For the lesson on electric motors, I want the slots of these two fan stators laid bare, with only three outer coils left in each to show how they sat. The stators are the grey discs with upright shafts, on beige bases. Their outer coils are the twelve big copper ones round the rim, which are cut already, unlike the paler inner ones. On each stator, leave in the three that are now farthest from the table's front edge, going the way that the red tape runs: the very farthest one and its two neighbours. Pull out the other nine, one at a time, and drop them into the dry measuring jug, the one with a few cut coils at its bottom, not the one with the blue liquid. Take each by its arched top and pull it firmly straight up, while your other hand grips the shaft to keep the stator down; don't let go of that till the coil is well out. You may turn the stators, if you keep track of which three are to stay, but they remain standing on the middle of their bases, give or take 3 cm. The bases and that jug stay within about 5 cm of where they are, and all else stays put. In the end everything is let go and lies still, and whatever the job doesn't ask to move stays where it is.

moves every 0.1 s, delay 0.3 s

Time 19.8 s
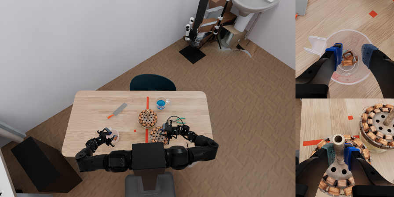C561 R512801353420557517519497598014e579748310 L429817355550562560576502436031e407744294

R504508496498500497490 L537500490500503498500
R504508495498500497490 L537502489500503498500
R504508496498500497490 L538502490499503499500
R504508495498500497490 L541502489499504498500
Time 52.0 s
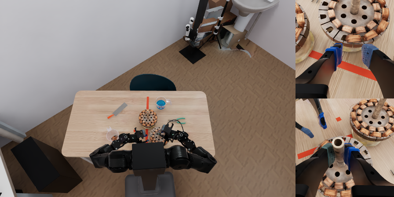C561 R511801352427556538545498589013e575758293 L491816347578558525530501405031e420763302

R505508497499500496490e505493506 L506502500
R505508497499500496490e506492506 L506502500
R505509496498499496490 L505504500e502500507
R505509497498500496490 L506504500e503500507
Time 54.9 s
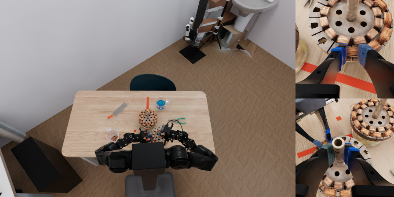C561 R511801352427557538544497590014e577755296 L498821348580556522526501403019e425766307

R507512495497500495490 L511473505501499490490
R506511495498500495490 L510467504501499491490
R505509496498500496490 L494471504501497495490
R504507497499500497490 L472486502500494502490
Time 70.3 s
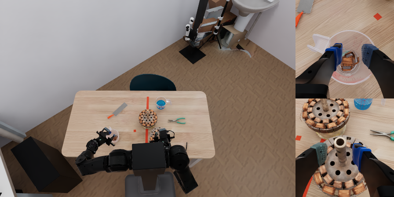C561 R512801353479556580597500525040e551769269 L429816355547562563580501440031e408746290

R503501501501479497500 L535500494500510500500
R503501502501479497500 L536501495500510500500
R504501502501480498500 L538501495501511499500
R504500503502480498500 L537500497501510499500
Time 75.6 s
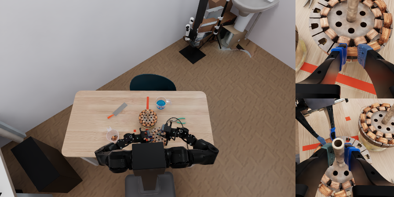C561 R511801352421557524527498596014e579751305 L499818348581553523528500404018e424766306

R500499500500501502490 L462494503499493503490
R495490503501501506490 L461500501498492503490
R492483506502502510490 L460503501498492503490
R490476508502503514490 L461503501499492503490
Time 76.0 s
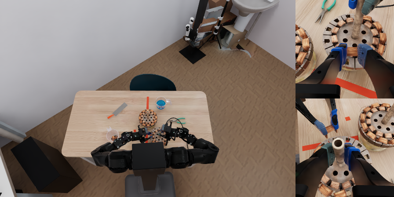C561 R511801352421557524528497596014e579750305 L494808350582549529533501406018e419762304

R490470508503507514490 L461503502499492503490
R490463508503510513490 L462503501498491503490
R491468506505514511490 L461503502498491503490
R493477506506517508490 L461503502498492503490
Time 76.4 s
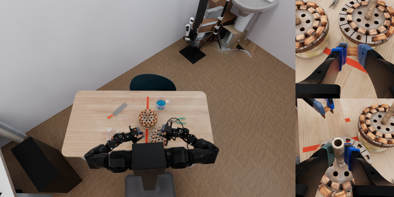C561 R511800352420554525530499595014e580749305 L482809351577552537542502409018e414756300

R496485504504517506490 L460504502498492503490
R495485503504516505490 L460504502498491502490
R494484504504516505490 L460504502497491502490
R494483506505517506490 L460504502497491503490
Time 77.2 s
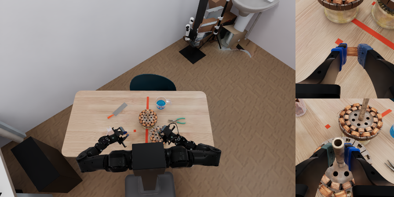C561 R511797353439552560568496573014e581747301 L451811353563558552563502422018e408745294

R500504503501501501490 L467503501498493502490
R505505503499502499490 L471503502498494502490
R506505500497502498490 L478502502498495501490
R509510498495502496490 L482502502499495501490
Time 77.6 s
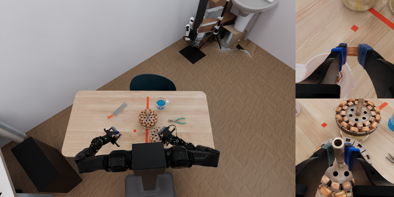C561 R511801352442555560571498570014e580749300 L437813354555561557571502429018e407743293

R508510497495502496490 L489501501
R507509498495503497490 L490502501500498500490
R507507499496503497490 L490503501499498500490
R507507498497503498490 L493502501
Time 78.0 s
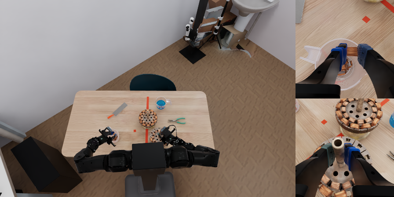C561 R511801352442556559571498571014e580749300 L431814355551563559575502434018e407742293

R507507498497503498490 L497502501
R506507498497503498490 L497503501
R506507498497502498490 L496505501
R507507498497502498490 L497505501
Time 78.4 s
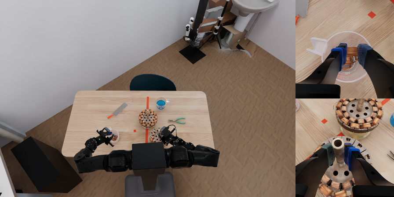C561 R511801352442557559571498571014e580749300 L427815354549564559576502435018e407743293

R507507498497502498490 L499505501
R507507499497503498490 L500505501
R507507499497503498490 L501503501
R506507499497503498490 L502501500
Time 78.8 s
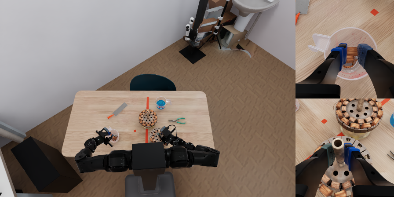C561 R511801352442557559571498571014e580749300 L425817355549564560576502435018e407745293

R506507498497502498490
R507507498497502498490
R507507498497502498490
R507507499497503498490
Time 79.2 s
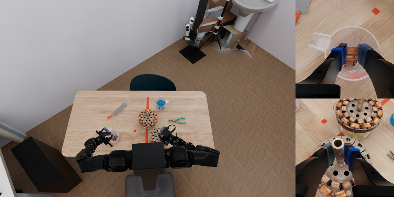C561 R511801352442557559571498571014e580749300 L425818355549564560576502435018e408746294

R507507499497503498490
R506507498497503498490
R506507498497502498490 L500500500500500499514
R507507498497502498490 L500501500500500499514
R507507498497502498490 L505495500501500500512
R507507499497503498490 L511489498501502500500
R507507499497503498490 L523489495500505499500
R506507498497503498490 L528494493500507500500
R506507498497502498490 L535497493500509499500
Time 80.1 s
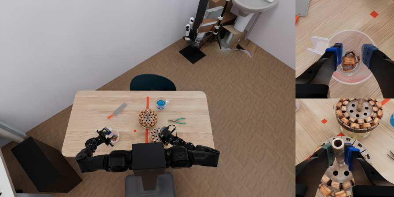C561 R511801352442557559571498571014e580749300 L429816355551561560575501434031e408745294

R507507498497502498490 L535499494500509499500
R507507498497502498490 L535501494500509500500
R507507499497503498490 L537500494501509499500
R507507499497503498490 L538500494501509498500
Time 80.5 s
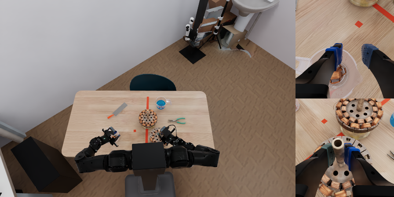C561 R511801352442557559571498571014e580749300 L440814354557561555568502427031e407744293

R506507498497503498490 L538500495501509498500
R506507498497502498490 L538500495501508499500
R506507498497502498490 L538499496501508499500
R507507499497503498490 L539499495500509498500
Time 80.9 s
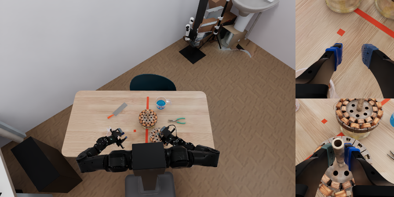C561 R511801352442557559571498571014e580749300 L454815351564561548559501419031e408747294

R507507499497503498490 L539499496501509498500
R507507498497502498490 L539499496501509498500
R507507498497502498490 L539499496501509498500
R506507499497503498490 L539498496501509498500
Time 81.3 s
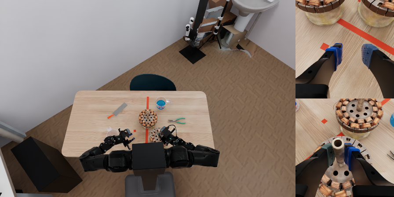C561 R511801352442557559571498571014e580749300 L468815349569560540550501413031e411752296

R507507499497503498490 L539498496501509498500
R506507498497502498490 L525498498501506499500
R507507498497502498490 L522499498501505499500
R507507499497503498490 L521502498501505499500
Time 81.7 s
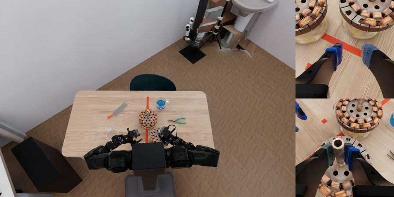C561 R511801352442557559571498571014e580749300 L482815348574559533539501408031e415757300

R507507499497503498490 L523502498500505498500
R506507498497502498490 L514502499500503500500
R506507498497502498490 L511503500500503500500
R506507499497503498490 L510504500
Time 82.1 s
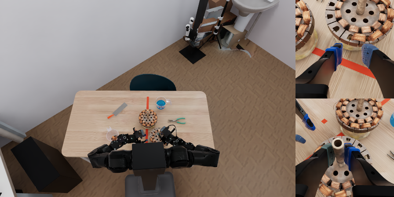C561 R511801352442557559571498571014e580749300 L491815347578557528533501406031e418761302

R507507499497503498490 L511504500500502500500
R507507498497502498490 L509504500
R507507498497502498490 L505503500
R506507499497503498490 L503504501
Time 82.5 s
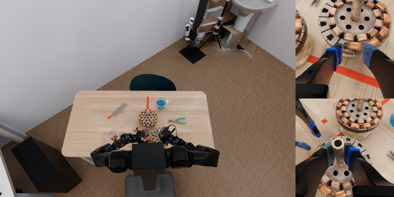C561 R511801352442557559571498571014e580749300 L495816347579556525530501405031e421763304

R507507499497503498490 L503506501
R506507498497502498490 L505506501
R507507498497502498490 L505505501
R507507499497503498490 L503503501
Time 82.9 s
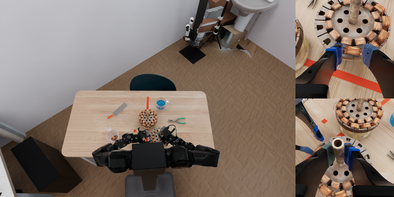C561 R511801352442557559571498571014e580749300 L497817347578557525530501404031e423765305

R507507499497503498490 L501502501
R506507498497502498490
R506507498497502498490
R506507499497503498490
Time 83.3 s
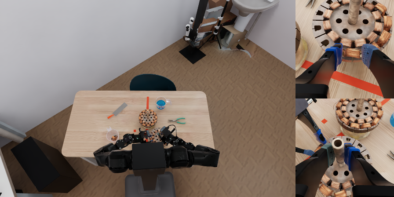C561 R511801352442557559571498571014e580749300 L498818347579557525529501404031e424766305

R507507499497503498490 L499502501
R507507498497502498490
R507507498497502498490
R507507499497503498490
R507507499497503498490
R506507498497502498490 L499502499
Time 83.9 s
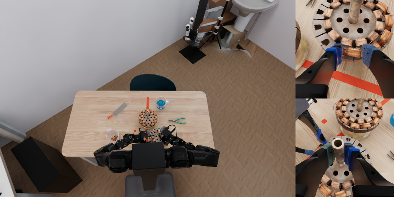C561 R511801352442557559571498571014e580749300 L498819347578557525530501404031e424766305

R506507498497502498490 L499505498500501500500
R506507498497503498490 L499506498
R507507499497503498490 L500505498
R507507498497502498490 L501503499
R507507498497502498490 L501502499
R506507499497503498490 L500502498500500500470
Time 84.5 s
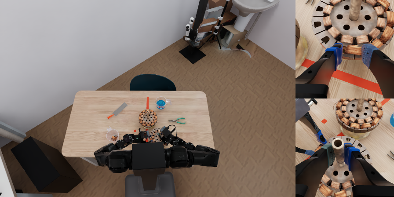C561 R511801352442557559571498571014e580749300 L497821347578558525529502404031e424766305

R507507499497503498490 L500501497500500500470
R506507498497502498490 L499501500500499501483
R507507498497502498490 L499500501500499501483
R507508498497502498490 L500496502501499499483
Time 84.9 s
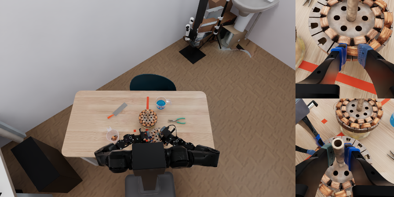C561 R511801352442557559571498571014e580749300 L498821346579556524528501404019e425766305

R507508498497503498490 L502492503501499497490
R508510497496503497490 L507485504501499493490
R508512495495503497490 L512478506501499489490
R508511496495502497490 L511473505501499490490
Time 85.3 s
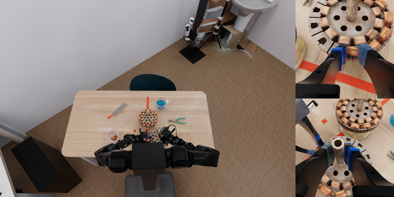C561 R511801352442557559571498571014e580749300 L498821346579557524528501404018e425766305

R508511496495502497490 L510468504501499491490
R508509498496503497490 L493474503501497497490
R507507499497503498490 L472485502500494502490
R507507499497503498490 L461493504500491503490
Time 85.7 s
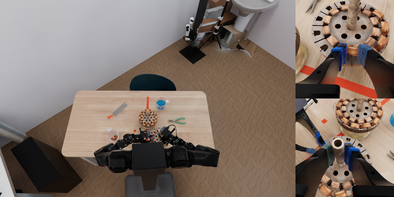C561 R511801352442557559571498571014e580749300 L502813347584548525528499404018e423765304

R507507499497503498490 L460500502499491503490
R507507498497502498490 L461503502498490503490
R507507498497502498490 L461503502498490503490
R506507499497503498490 L461503502498491502490
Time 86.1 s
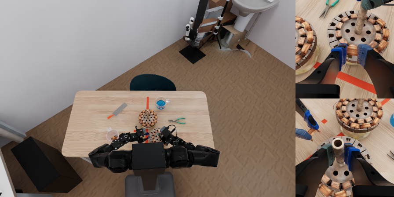C561 R511801352442557559571498571014e580749300 L490809349580550533538501407018e417760301

R507507499497503498490 L461503502498491502490
R507507498497502498490 L460504503498490503490
R507507498497502498490 L459505503498490504490
R507507499497503498490 L460504503498490503490
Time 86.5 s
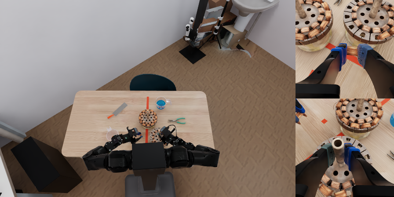C561 R511801352442557559571498571014e580749300 L477809350574552542549501413018e412754297

R507507499497503498490 L460503503498490503490
R506507498497502498490 L460504503498490503490
R506507498497502498490 L460504503498490503490
R507507499497503498490 L460503503498490503490
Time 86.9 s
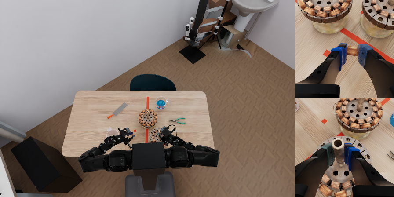C561 R511801352442557559571498571014e580749300 L462810352566555550560500420018e409748294

R507507499497503498490 L460503503498490503490
R506507498497502498490 L460503503498490502490
R506507498497502498490 L461503503498491502490
R507507498497503498490 L475501502499494502490
